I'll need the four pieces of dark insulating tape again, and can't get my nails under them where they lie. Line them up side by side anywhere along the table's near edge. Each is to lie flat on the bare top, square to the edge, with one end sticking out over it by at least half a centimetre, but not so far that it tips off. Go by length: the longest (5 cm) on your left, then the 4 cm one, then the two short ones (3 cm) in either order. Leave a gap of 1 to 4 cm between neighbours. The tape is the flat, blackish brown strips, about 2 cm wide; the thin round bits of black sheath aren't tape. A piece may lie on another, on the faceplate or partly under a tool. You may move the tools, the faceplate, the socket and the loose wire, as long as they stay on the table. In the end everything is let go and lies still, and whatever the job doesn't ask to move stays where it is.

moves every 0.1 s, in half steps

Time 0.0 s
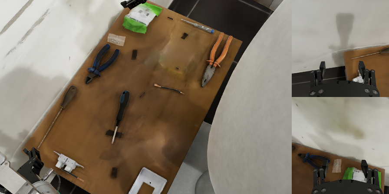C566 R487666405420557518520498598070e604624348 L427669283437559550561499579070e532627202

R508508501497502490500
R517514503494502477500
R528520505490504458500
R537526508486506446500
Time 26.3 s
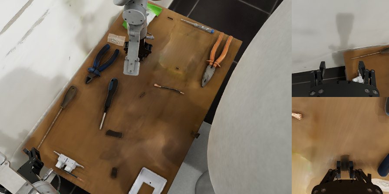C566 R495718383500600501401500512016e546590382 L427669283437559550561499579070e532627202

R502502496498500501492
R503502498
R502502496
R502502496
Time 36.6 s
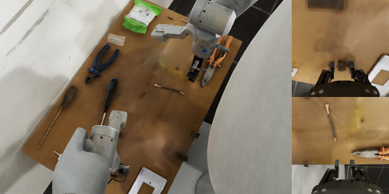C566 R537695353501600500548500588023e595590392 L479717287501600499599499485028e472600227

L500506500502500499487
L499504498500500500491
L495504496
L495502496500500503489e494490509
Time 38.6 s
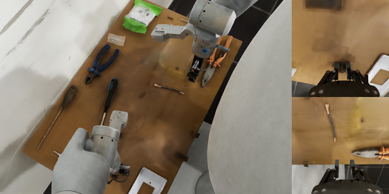C566 R537695353501600500548500588023e595590392 L479716286501600499599499485015e471599228

L519442509500484500500
L542430522503466500500
L588458534503448498500
L614488539502436496500e570584492
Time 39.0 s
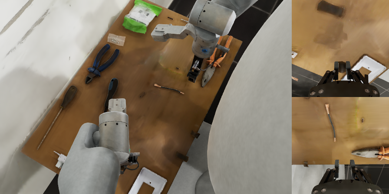C566 R537695353501600500548500588023e595590392 L487706291498600500599502511015e477606222

L641504540501428494500e575580516
L640500545500422497500e580574529
L644500545499422496500e588570534
L642502544500430493500
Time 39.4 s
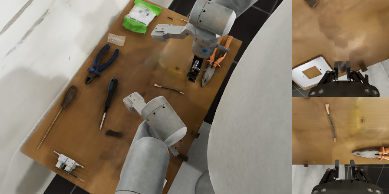C566 R537695353501600500548500588023e595590392 L509706298499600500583501556015e489618226

L621514542499436496500
L611526536499440496500
L582528525500456497500
L558524516500470497500e533510526
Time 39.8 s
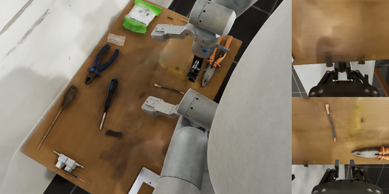C566 R537695353501600500548500588023e595590392 L531711306500600500551499586015e506627233

L525514507499484498500e506500515
L505504504
L497500502
hold
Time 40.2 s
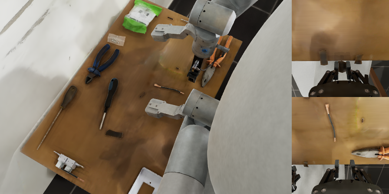C566 R537695353501600500548500588023e595590392 L533712307501600500548500588015e507627235

hold
L496506501
L496512501
L498516501
L501516502
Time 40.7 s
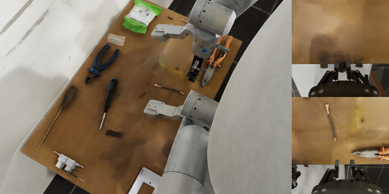C566 R537695353501600500548500588023e595590392 L532714307501600500547500588015e507627235

L502516499e486494512
L502516499e484492512
L492512503
L497506502
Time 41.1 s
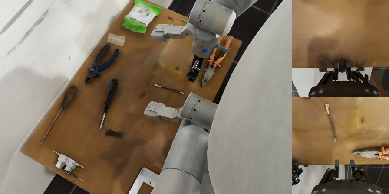C566 R537695353501600500548500588023e595590392 L532717307501600500547500588015e505626237

hold
hold
hold
hold
L500500500500502500514
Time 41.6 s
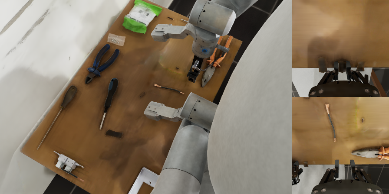C566 R537695353501600500548500588023e595590392 L532717307501600500548500588016e505626237

L500500500500502500507
L500498500
L502496499
L502480499e480492502
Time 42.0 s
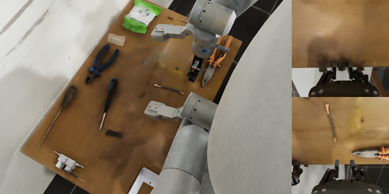C566 R537695353501600500548500588023e595590392 L533717307501600500548500588023e505626237

L500464500e471488501
L469446508502496503500
L447438508501492502500
L410460515501488502508
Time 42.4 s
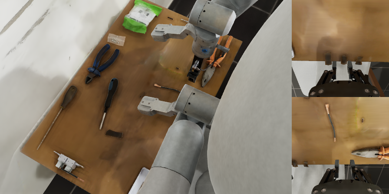C566 R537695353501600500548500588023e595590392 L527707308501600500545500589023e498623236

L386484522503486500508e442466502
L372498520501484502506e441462507
L365498520501484504500
L372498520500484503500
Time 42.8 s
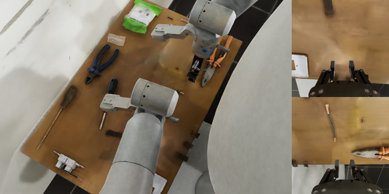C566 R537695353501600500548500588023e595590392 L503706312501600500535499594030e489617237

L375498520500484503500
L383504519500484503500
L393512519500486500500
L423516513500490500500
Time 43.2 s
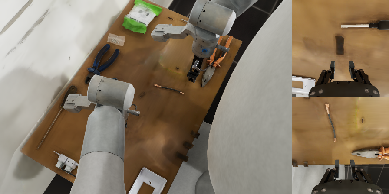C566 R537695353501600500548500588023e595590392 L484707315501600500527500596030e485613241

L445514509501492502500
L477508506
L490502503
hold
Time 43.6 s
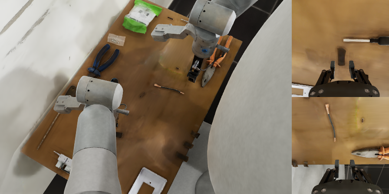C566 R537695353501600500548500588023e595590392 L477709315500600501523499597030e485612243

hold
hold
L500510500500498500500
L502524499
L505532497
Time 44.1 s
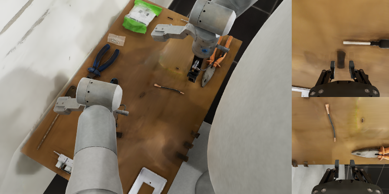C566 R537695353501600500548500588023e595590392 L477712316500600501522499597030e486612244

L505532497
L503526498
L503520498
L503512498
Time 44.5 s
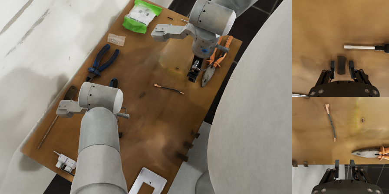C566 R537695353501600500548500588023e595590392 L477716316500600501522499598030e488613246

L503506498
L503504498500500500491
L503506498500500500491
L503504498498500501493
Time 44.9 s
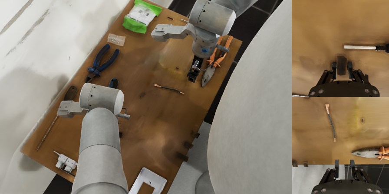C566 R537695353501600500548500588023e595590392 L477717316500600501522499597023e488613246

hold
L502502499500500500486
L500502497500500500486
L500502497500500500490
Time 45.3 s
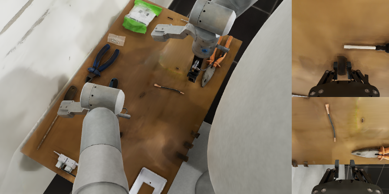C566 R537695353501600500548500588023e595590392 L477717316500600501522499597018e488613246

L499502498500500500490
L499502498500500500490
hold
L499484498500500500507
L499466498
L519442492500504500500
L537428483502508499500
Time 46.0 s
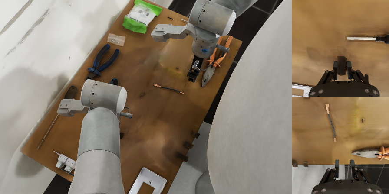C566 R537695353501600500548500588022e595590392 L480710313500600499524501597018e486613241

L571454465503512498500
L593482451502516499500
L611500439499520498500
L609500440502520499500
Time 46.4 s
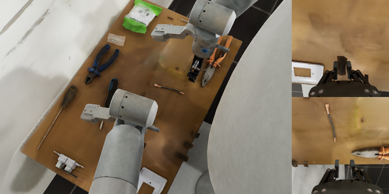C566 R537695353501600500548500588022e595590392 L497706303500600500535500594018e486615230

L608504438502518499500
L610506437499518498500
L598526445499518498500e512508479
L585542454500516497500e513510491
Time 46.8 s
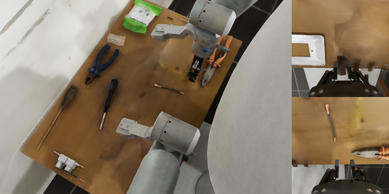C566 R537695353501600500548500588022e595590392 L517710292500600501546499589018e489618223

L550544470499508498500
L526542484
L507526500
L504512502
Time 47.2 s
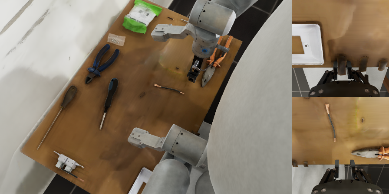C566 R537695353501600500548500588022e595590392 L522717288501600500548500588018e491619223

L501502504e490494510
Le490494510
L495498506
L499498506
